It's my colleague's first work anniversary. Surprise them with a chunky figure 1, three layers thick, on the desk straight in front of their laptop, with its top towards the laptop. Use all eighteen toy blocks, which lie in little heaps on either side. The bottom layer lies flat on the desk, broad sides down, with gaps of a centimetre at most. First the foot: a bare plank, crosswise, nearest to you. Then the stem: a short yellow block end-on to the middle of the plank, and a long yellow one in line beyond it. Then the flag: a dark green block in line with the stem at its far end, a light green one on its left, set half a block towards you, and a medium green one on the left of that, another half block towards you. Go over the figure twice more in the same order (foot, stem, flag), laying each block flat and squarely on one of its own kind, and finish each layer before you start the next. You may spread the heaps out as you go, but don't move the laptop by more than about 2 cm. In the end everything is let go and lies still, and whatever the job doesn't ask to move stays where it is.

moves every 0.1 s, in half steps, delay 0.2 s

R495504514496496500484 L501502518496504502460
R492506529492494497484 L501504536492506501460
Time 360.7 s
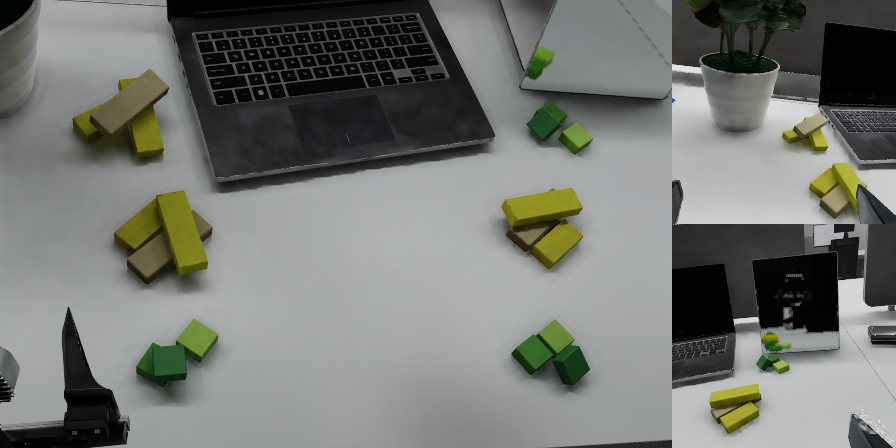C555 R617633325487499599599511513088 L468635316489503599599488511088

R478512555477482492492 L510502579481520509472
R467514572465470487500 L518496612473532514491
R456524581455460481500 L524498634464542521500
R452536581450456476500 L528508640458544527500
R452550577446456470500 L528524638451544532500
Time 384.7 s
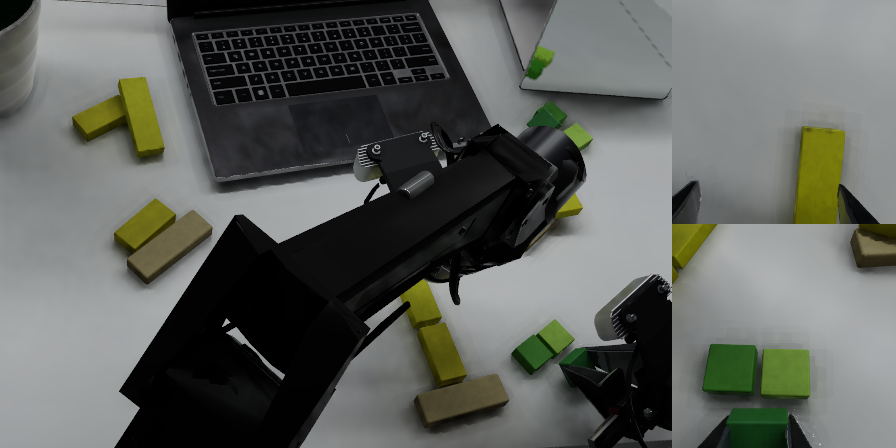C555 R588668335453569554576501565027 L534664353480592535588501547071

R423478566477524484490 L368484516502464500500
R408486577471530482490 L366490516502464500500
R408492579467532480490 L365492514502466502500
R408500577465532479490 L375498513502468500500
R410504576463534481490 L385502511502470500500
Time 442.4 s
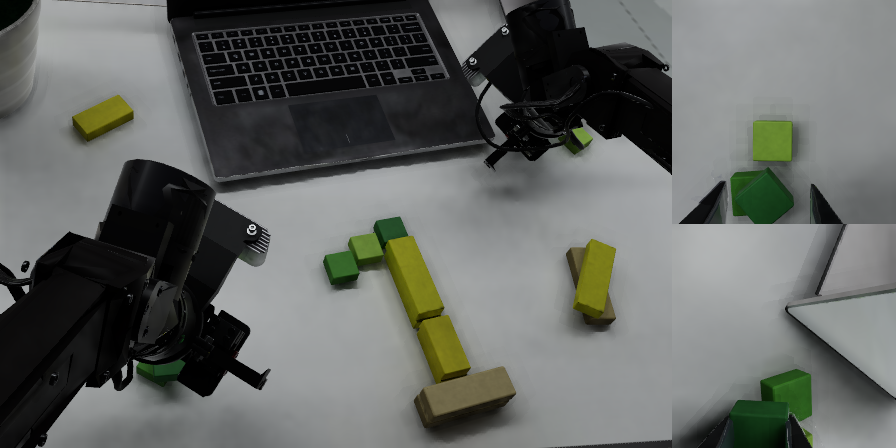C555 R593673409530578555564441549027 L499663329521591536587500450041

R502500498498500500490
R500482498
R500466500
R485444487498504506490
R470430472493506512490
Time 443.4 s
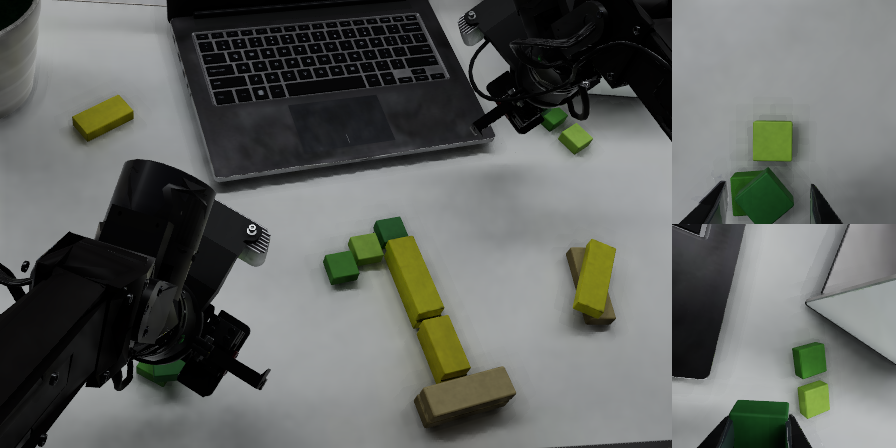C555 R577657396515590541580465548027 L499663329521591536587500450041

R389502395472526552490
R390502410480524553490
R394512420486524551490
R425522450493516536490
R451520478498510522490
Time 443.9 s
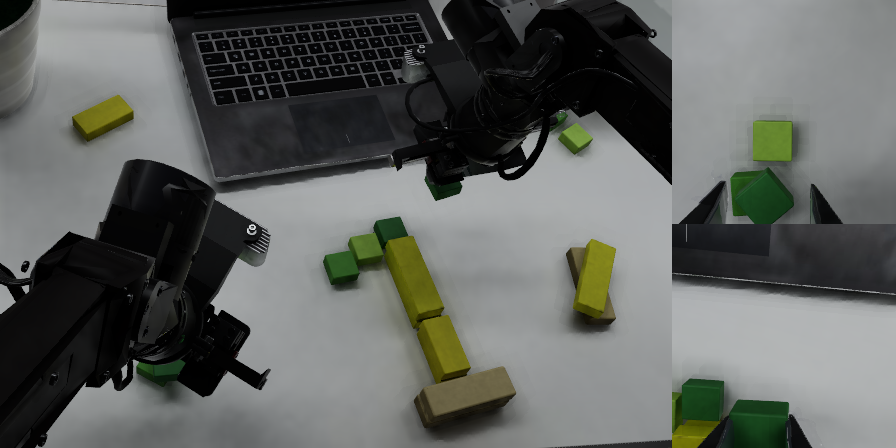C555 R553662371485597520593507535027 L499663329521591536587500450041

R478506496501506510490
R492496501502502506490
R498490502
R498490502
R498490502
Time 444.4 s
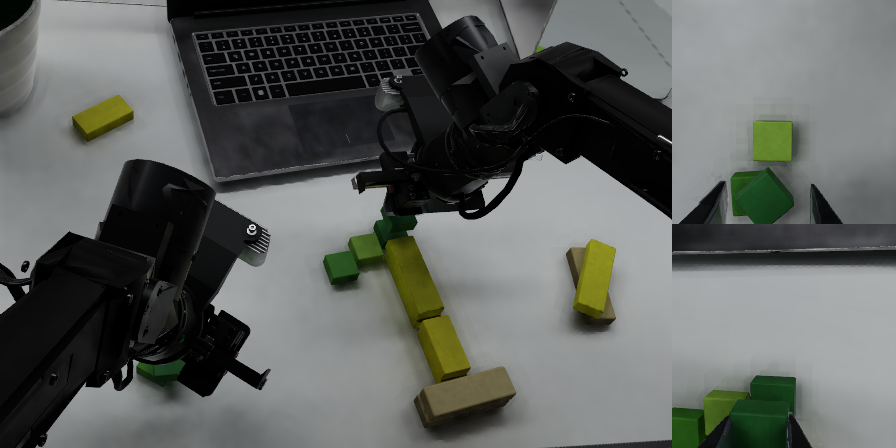C555 R547666368478596519594515530027 L499663329521591536587500450041

R498490502
R498492502
R498494502
hold
hold
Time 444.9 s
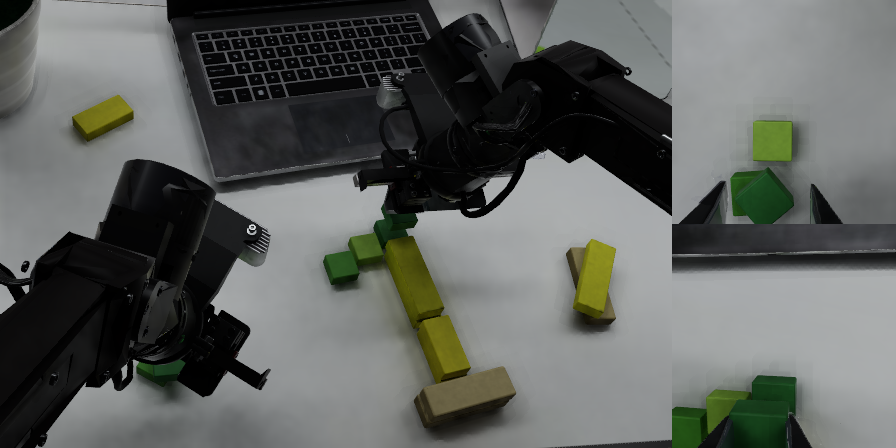C555 R547665368477595520594516530027 L499663329521591536587500450041

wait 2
R500512502 L504510506
R500526506 L507522513
R500532506 L510540521
R500534502 L514552523
R500530494 L511548517
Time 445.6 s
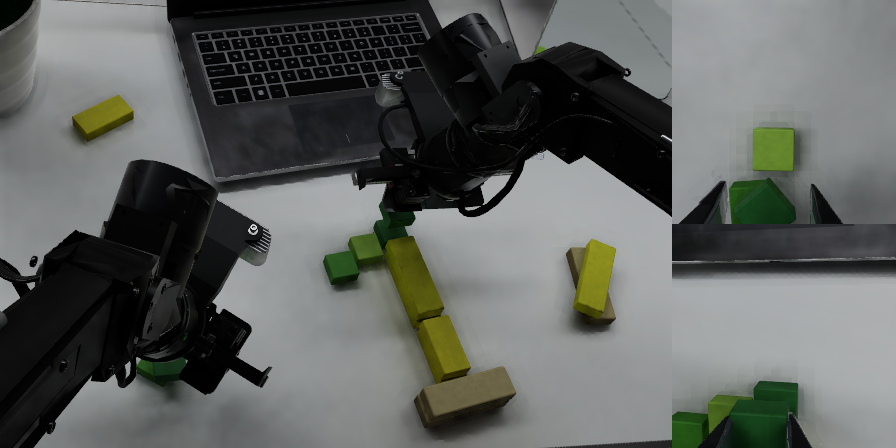C555 R546666369476595521594517531027 L500667331521591536587500450041

R503524490 L505534512
R502516494 L503520508
R500506498 L502516504
R500504500500502500516 L500508500
R500504498500502500516 L498504498
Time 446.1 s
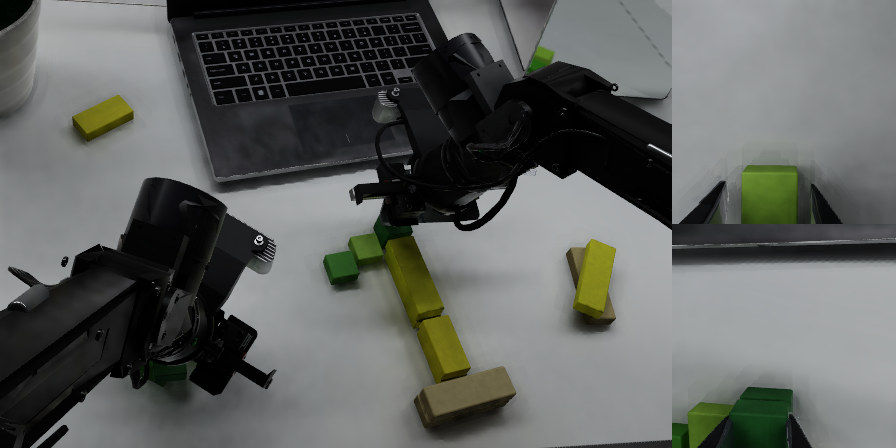C555 R547670368477595520594516530027 L502674334521591536586500450041

R500504498500500500511 L498502498500500500474
L498502498500500500474
L500502498500500500486
L500502496500500500490
L500502496500500502490
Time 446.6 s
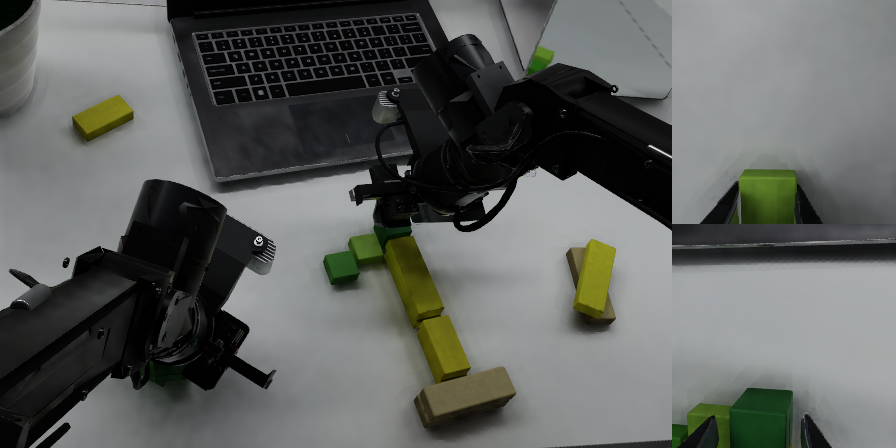C555 R547670368477595520594516530042 L502675334521591536586500450026

L500502496498500502490
R500484500 L500502496
R500466500 L500502496
R508452505
R517448509502498498500
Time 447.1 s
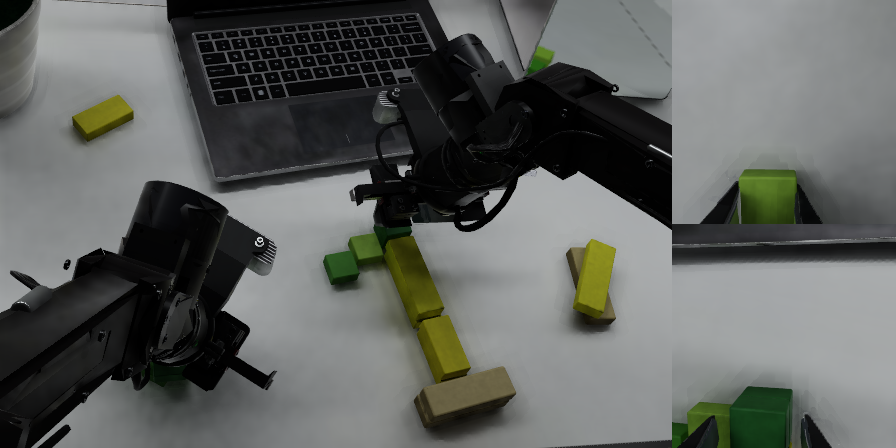C555 R547668368477595520594516530042 L502675334521591537586500450026

R550462534510490497500 L498484498
R582474560518486497500 L498468498
R606484582524482498500 L515454513502508500490
R608488590528476500500 L534448531504518498490
R602492590528472502500 L568456553504538498490
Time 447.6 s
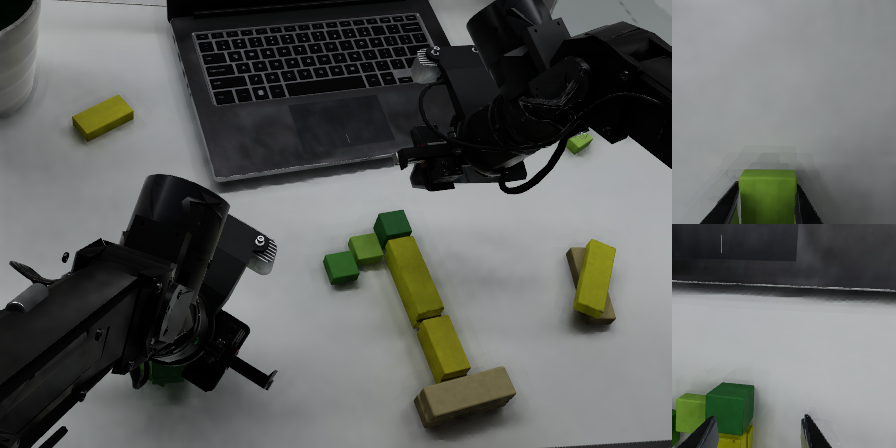C555 R560660378476593528592513537042 L502670333521592534586500449026

R600492590530472502500 L595466567502552500490
R600498588530472502500 L613474575502562500490
R602506588528470502500 L615478577502566498490
R594514583524472504500 L607488572502564498490
R587516577524472506500 L601494566502562500490
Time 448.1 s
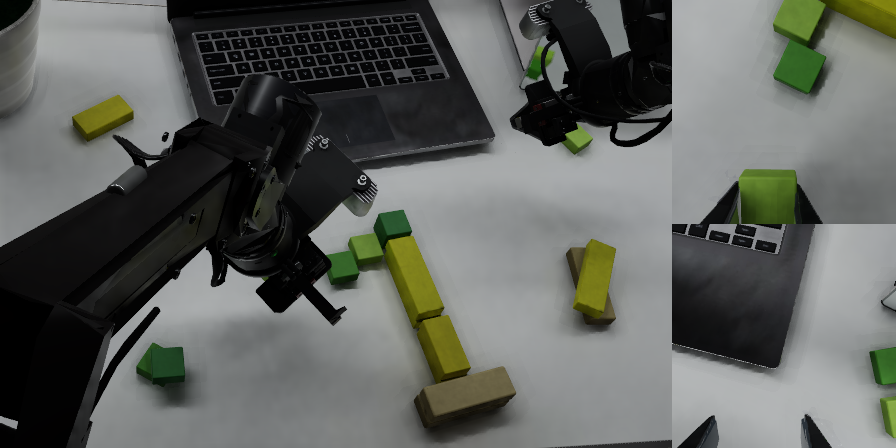C555 R589658401466584543582504557042 L527663353535591523556500417026

R556518552518478505500 L571504543500546500490
R532522532512484503500 L544512523500530498490
R505512514506490502500 L517506509500514498490
R497506508504494502500 L510496505502506498490
R496502504 L506490502
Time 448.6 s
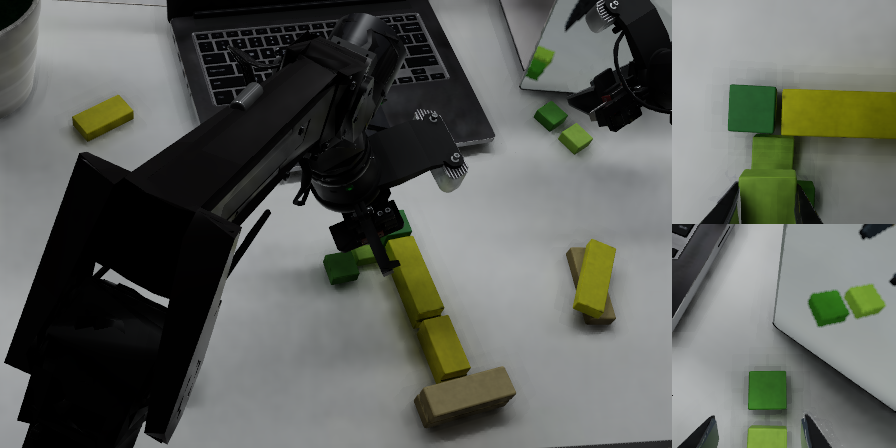C555 R600662411459578547575501566042 L539666361539591512533499406026

R498502504 L506492504
R498504502 L504492504
R498504502 L504492504
R500504502 L504494504
L502496502
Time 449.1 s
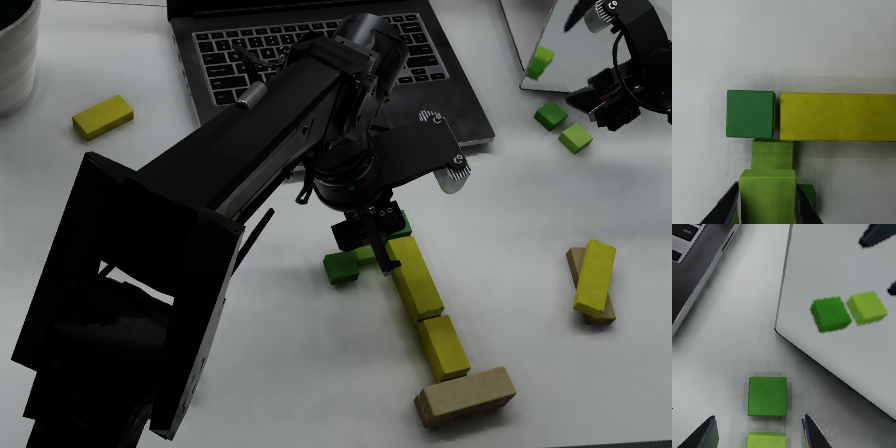C555 R600662411458577547575500567042 L540665361539591512532499405026

L502498502
hold
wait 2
R496512504 L504508500
R493522510 L508518501
R489542515 L508528501
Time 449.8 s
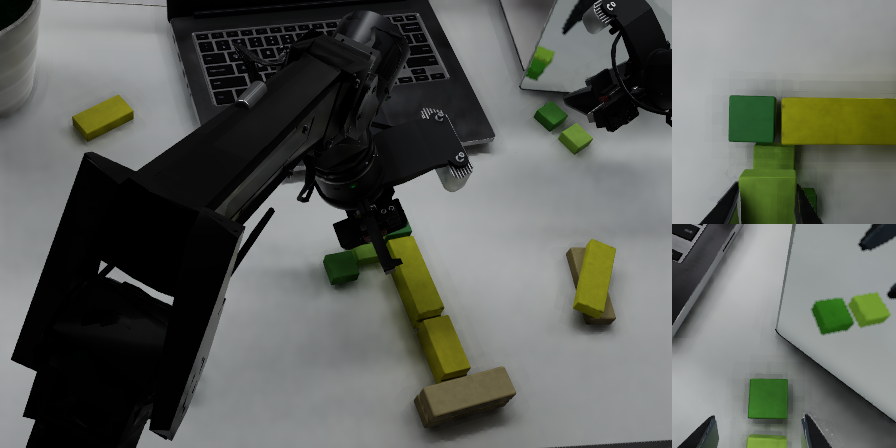C555 R600662411457577547574500567042 L540665361540591513532500405026

R485556519498502500500 L506534498
R485548515 L502528498
R491534509 L502518498
R497516510 L504512500
R499510508 L506512500
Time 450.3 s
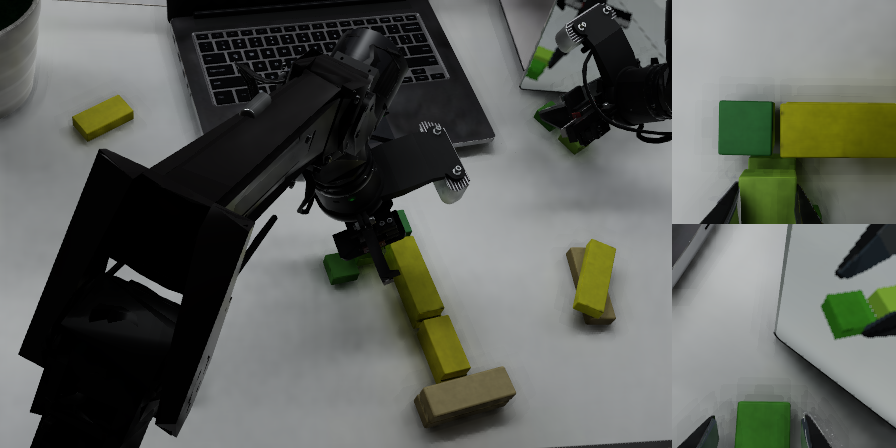C555 R597673414457578546574502567042 L541670361540591513531500405026

R502506504 L504510498
L504506498
L502504500500500500516
L502504500500500500516
L502504498498500500511
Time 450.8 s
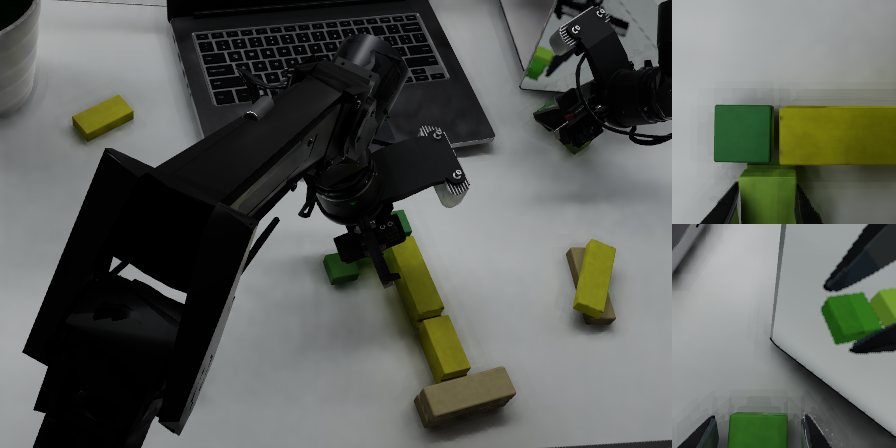C555 R596674415457577546574501567042 L541671361540591513531500405030

L500504498
hold
hold
hold
hold
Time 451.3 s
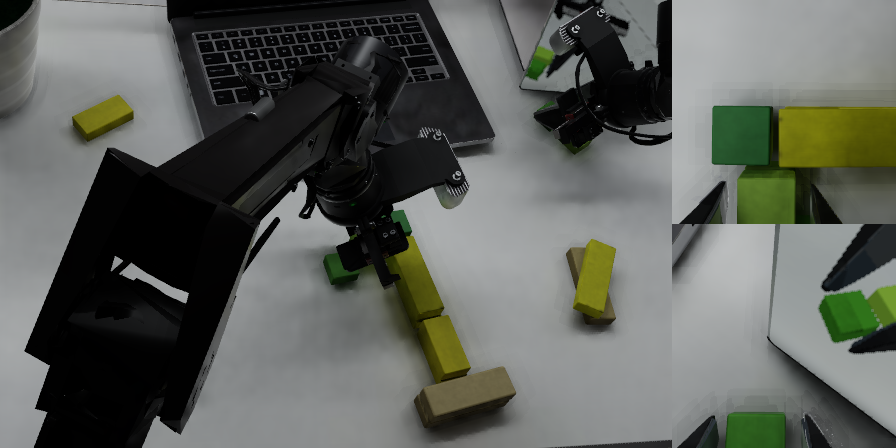C555 R597674415458578547575501566042 L542671361540591513531500405041

hold
R500500498500500500474 L500482500
R500500500500500500474 L500464500
R500500500500500500486 L492454503500492500500
R500500498500500500490 L482450505500484498500
R500500498500500500490 L452456521504460496531
R500500498500500500490 L427466535506438494531
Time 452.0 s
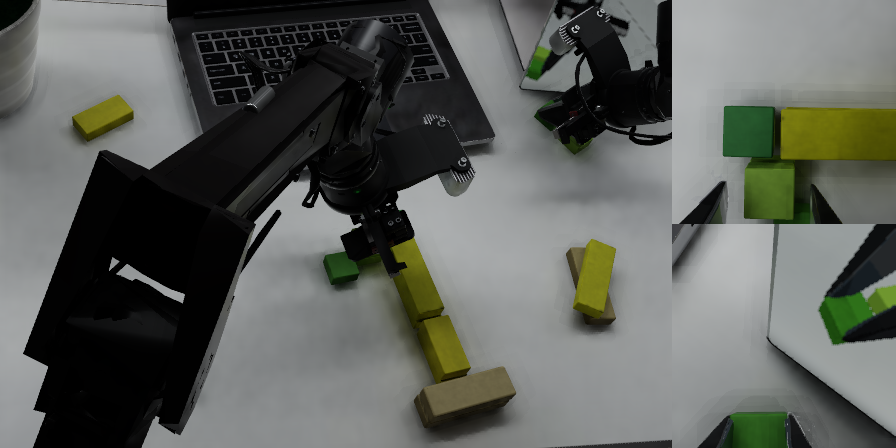C555 R597674415458578547575501566027 L541665361540591513534498406041

R500482496 L408480547509422493517
R500466496 L404484553509416493500
R487446485500494500490 L404484553511414493500
R474430476502486500490 L404484553513414493500
R438436445502468500490 L402486551514412495500
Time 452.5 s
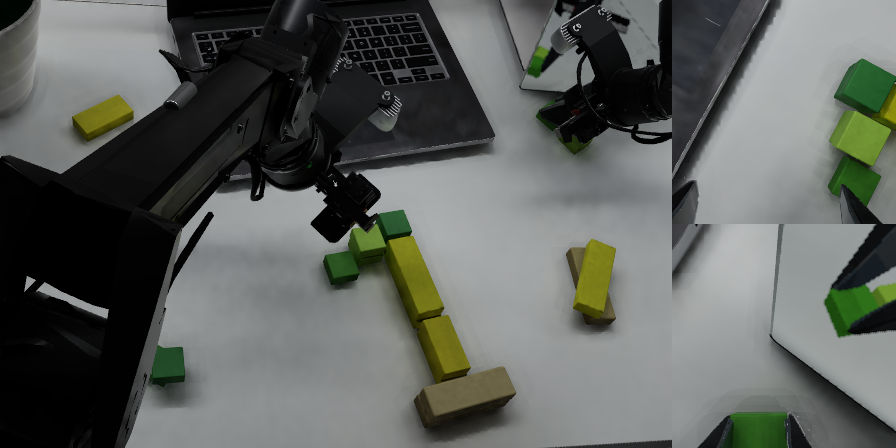C555 R596670414457578545574501567027 L519661371527588539584499445071

R408450419502454500490 L400486551514412497500
R389466401502444500490 L398488549514412497500
R387474397502442500490 L396490548514412499500
R393480398502442502490 L394494546514412501500
R395482398502442502490 L394500544514412503500
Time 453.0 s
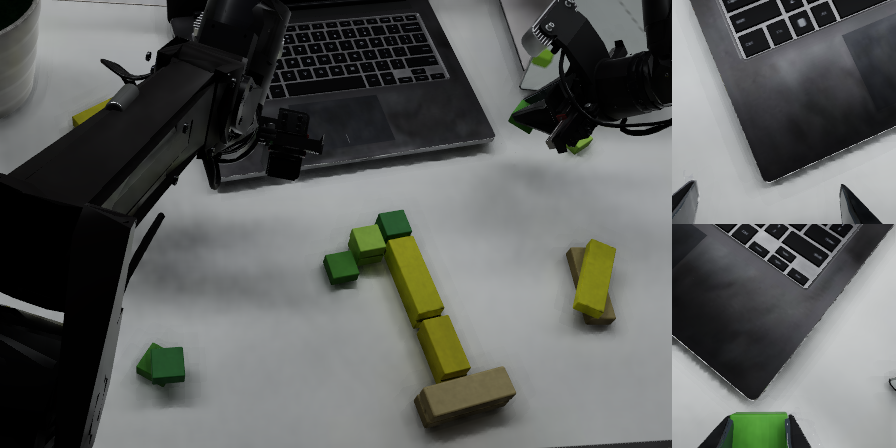C555 R576661397445578530549501587027 L499660380500584554600499503071

R393486398502440502490 L399504539512414505500
R393490396500440500490 L403508533510418507500
R394494394500442502490 L426512519506440506500
R395498396500442502490 L445512508504460506500
R403512401500446502490 L470504502504478506500
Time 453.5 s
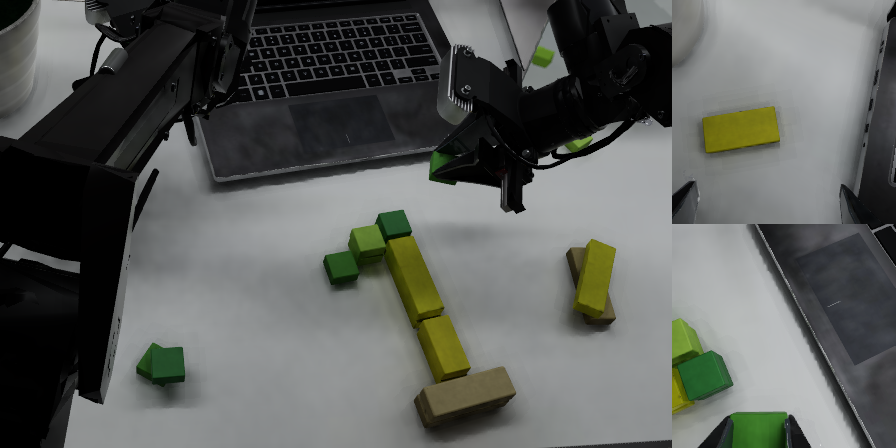C555 R548658371438578500500500600027 L479663390464580548579499561071

R409522405498448502490 L482498501504490504500
R441530435498464502490 L488494501502494504500
R467530461498478502490 L490494501502496504500
R491518487498492502490 L490494501502496506500
R498508496 L490496499502498506500
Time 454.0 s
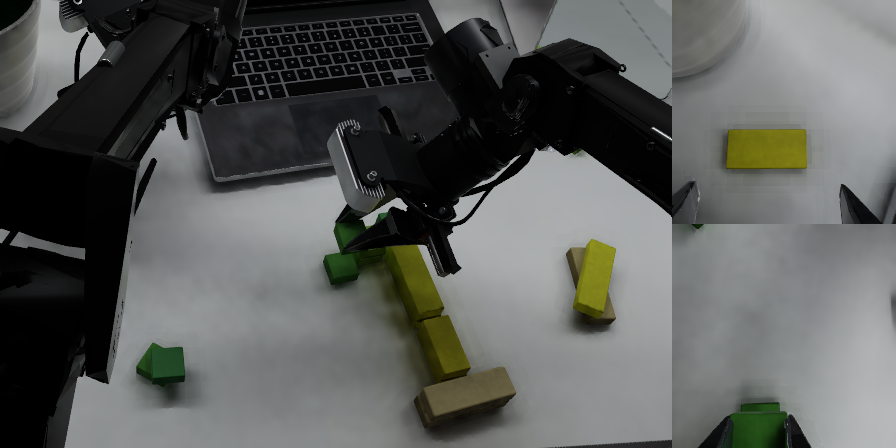C555 R532663355440578482470500596027 L477663390461579546575499566071

L492496499
L496498500
L496496502
L498496502
hold
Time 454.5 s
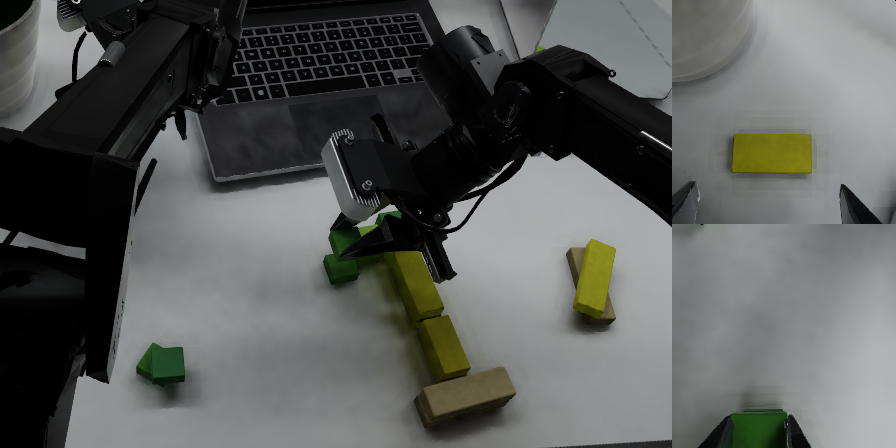C555 R532663355440578481470500595027 L476663390459578546575500567071

hold
hold
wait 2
R498512500 L496510506
R496524502 L491520509
R496530502 L489542517
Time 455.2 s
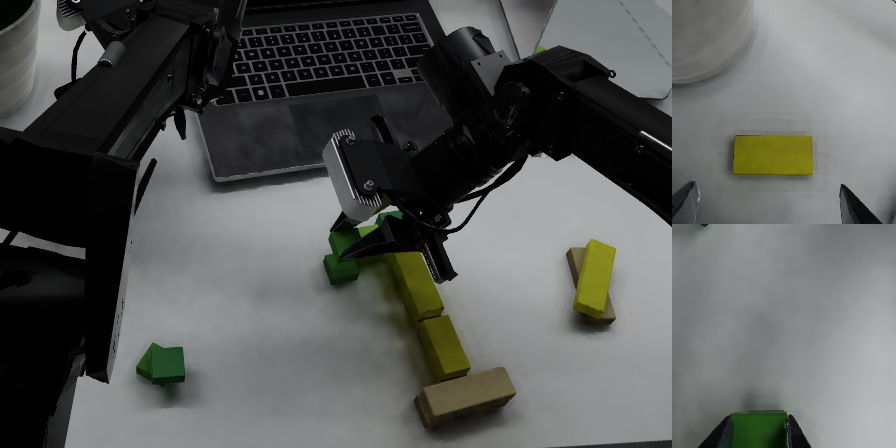C555 R532664355440577480470501595027 L476663390459578547575500567071

R496528502 L487562519
R496518504 L489556515
R496510504 L495540512
R500506504 L501526508
R502506504 L504522504
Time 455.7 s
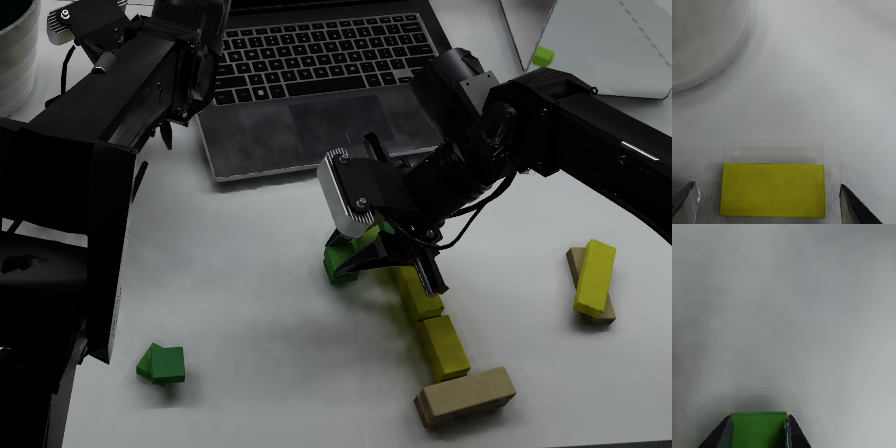C555 R532670354440577480470501595027 L472673394457578547574500567071

R502504504 L504516500
L504512498
R500500502502500500516 L504510498498500498472
R500502502502500500516 L504510498498500498472
R502500502502500500511 L504510498498500498485
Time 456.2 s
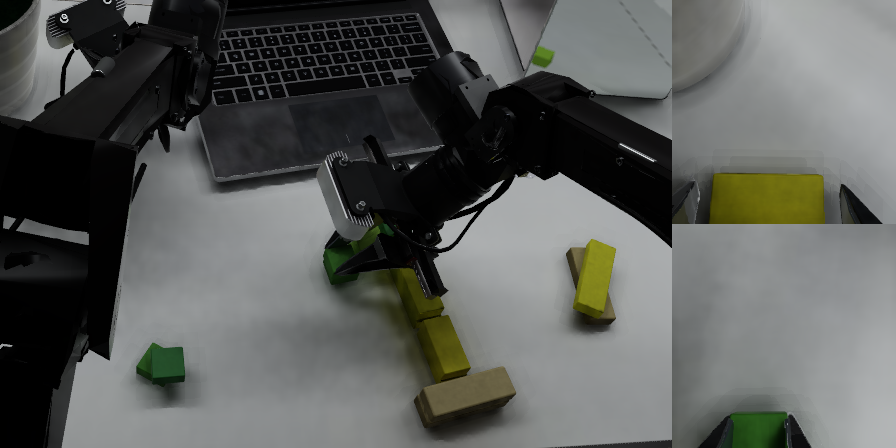C555 R532671354440577480469501595031 L472674394458577547574500567059

L504510498498502498490
L504508498498502498490
L504508498498500498490
L504508498
L504508498
L504508496
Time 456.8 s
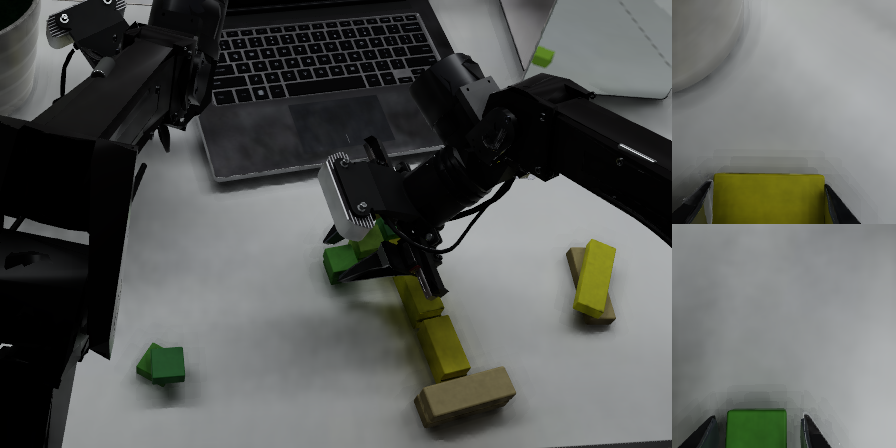C555 R532671355440577480470501595042 L472674395457577547574500567055

R500480500 L502506496
R500462500 L502506496
R508450501500508498500 L502488496
R514448499500514498500 L502470496
R538462499498540496500 L512456479498488500490
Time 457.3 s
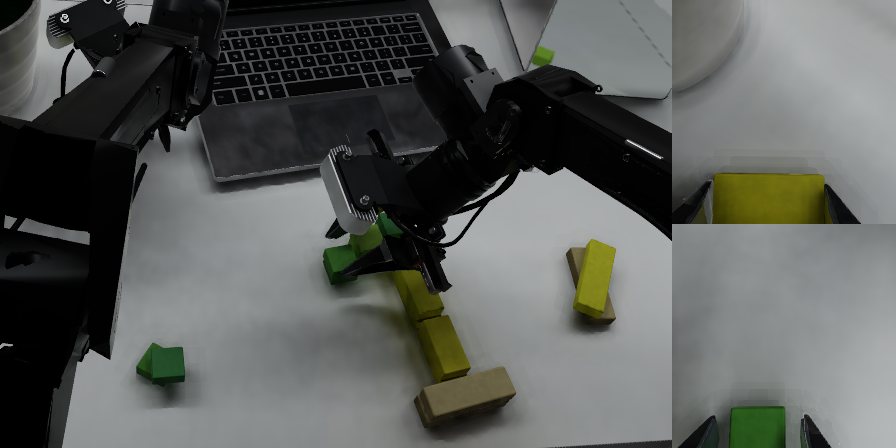C555 R533666355440578482470500596042 L472674395458577547574500567055

R560476500496562494500 L519442465502472500490
R571480511498578494500 L535440440504446504490
R573480517500584494500 L540444421506426506490
R575484516498586494500 L541470409506418506490
R575486514498588496500 L535494404502420506490
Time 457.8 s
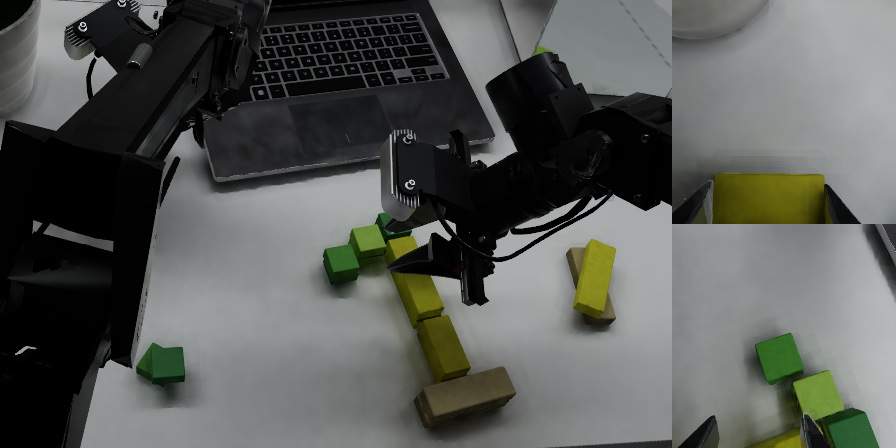C555 R547659353443582508515501599042 L481667385450580532553499585055

R579490512496588496500 L515500433503440508490
R581490512494588496500 L501498458505460508490
R583492510492588497500 L493490485505482508490
R584494506492588497500 L488482499506494506490
R586498504492588497500 L490480505506500506490
